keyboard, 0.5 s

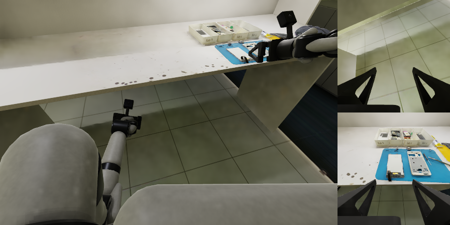R 353 255 566, -24 48 85, 96 1 27, 89. L -216 608 534, -13 64 75, 98 20 0, 89. Base. Camera 318, 0 72 69, 100 0 0

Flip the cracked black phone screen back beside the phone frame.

R> d2 r5 w2 i1
